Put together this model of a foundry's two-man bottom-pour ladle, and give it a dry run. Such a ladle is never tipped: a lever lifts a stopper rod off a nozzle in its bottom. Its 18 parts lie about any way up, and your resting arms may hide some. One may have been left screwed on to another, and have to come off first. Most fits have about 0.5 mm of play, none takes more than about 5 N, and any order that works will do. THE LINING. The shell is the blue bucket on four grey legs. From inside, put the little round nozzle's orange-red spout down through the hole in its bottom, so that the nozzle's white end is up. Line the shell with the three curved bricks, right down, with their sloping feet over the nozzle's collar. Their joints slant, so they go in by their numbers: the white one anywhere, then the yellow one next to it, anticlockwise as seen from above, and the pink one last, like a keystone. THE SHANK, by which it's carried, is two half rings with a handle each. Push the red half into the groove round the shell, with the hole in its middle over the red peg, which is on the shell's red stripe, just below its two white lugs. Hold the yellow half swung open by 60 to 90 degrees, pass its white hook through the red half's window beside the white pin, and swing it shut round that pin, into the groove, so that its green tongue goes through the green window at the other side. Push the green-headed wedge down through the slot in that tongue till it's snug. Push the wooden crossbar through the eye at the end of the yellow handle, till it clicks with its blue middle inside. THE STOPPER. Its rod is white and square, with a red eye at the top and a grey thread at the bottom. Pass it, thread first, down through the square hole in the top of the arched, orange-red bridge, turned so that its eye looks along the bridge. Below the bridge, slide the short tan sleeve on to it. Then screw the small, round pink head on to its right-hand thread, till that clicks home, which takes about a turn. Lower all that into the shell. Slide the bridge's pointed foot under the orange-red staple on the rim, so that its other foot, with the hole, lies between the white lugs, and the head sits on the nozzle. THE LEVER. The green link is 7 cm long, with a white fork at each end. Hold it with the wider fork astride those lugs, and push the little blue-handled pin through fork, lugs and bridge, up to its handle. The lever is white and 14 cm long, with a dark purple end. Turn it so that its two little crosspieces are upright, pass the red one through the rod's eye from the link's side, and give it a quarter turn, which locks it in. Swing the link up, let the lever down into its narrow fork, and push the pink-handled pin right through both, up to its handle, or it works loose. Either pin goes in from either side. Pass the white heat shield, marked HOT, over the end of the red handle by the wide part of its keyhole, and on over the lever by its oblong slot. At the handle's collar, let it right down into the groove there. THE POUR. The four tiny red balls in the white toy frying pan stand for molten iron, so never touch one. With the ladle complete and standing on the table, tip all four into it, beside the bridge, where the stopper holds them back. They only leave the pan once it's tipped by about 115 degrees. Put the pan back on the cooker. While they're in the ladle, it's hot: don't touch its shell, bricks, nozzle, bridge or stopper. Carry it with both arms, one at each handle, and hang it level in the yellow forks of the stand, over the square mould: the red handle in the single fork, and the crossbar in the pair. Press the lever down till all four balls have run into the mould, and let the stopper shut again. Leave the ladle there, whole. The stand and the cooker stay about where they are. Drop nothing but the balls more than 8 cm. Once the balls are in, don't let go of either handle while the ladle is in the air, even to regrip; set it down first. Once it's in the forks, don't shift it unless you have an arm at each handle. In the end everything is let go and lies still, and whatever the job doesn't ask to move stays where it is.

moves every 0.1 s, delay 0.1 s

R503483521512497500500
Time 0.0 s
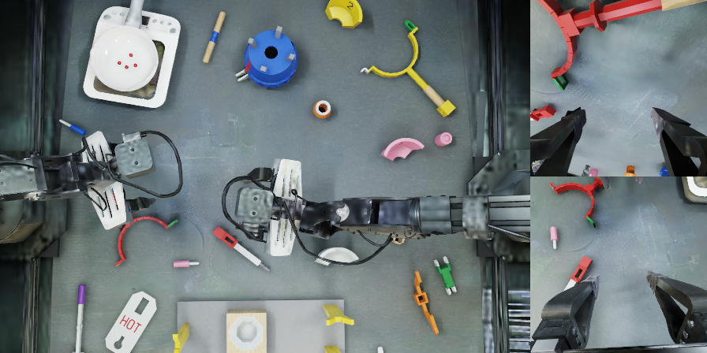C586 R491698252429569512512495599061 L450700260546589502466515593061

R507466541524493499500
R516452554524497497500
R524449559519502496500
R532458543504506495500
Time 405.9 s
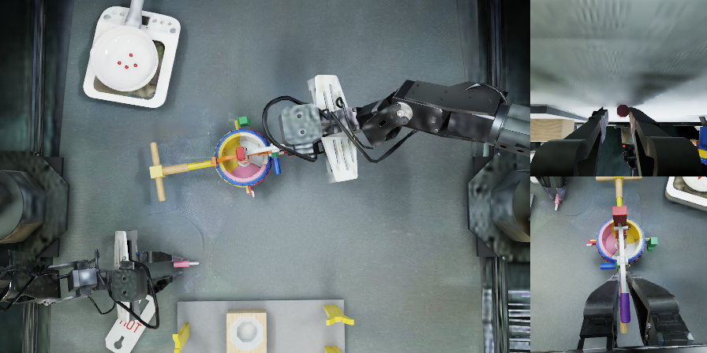C586 R510679274437577489482500598006 L463711222582557505494501600010

L500501501500500500490
L500500501500500500490
L499500501500499500490
hold
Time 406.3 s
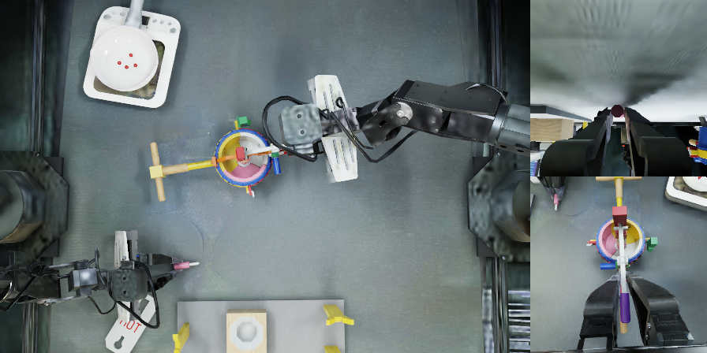C586 R510679274437577489482500598006 L463711223582557505493501600010

hold
hold
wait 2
L500487499
L500474500
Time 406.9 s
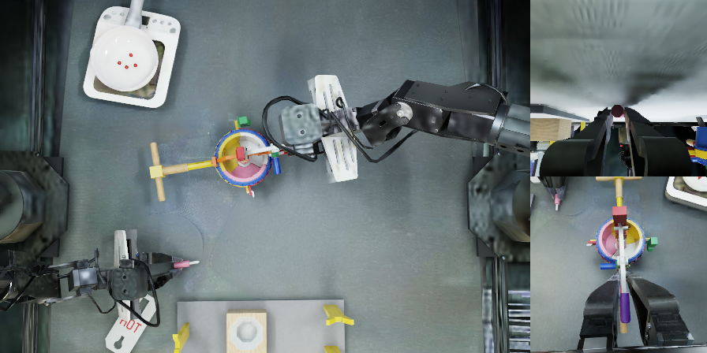C586 R510679274437577489482500598006 L463711223581558507492500600010

L506460503493494494490
L512453507486487489490
L523453512480480484490
L531455516478474481490
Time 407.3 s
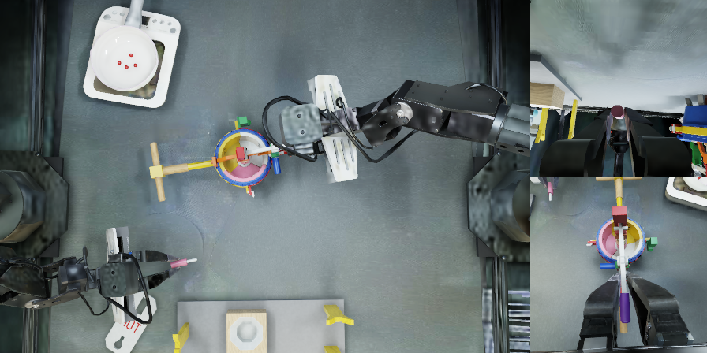C586 R510679274437577489482500598006 L466697226586551510480514597010

L537460521477470480490
L538464521477470480490
L539469522478470479490
L540471522479469478490
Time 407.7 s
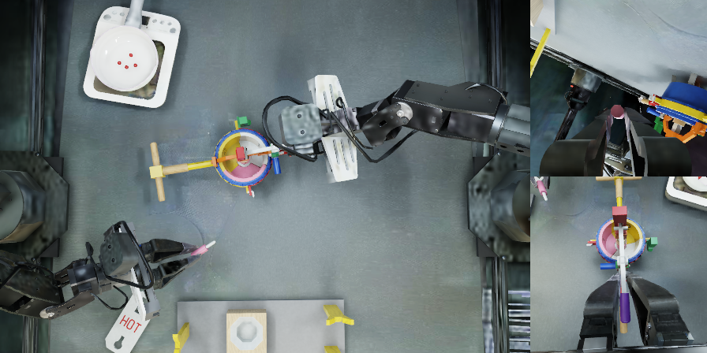C586 R510679274437577489482500598006 L478686233588536531454547576010

L540474523480470477490
L540476523481470475490
L539478525482471474490
L538480524483472473490
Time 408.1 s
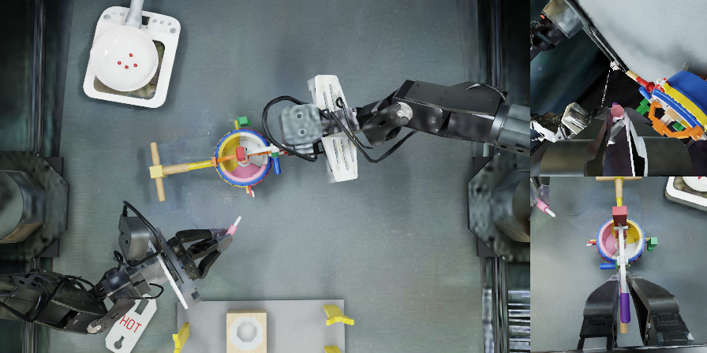C586 R510679274437577489482500598006 L491680241580522556450576542010

L536483525484472471490
L535485525485473470490
L532490526487473469490
L530493526488474469490
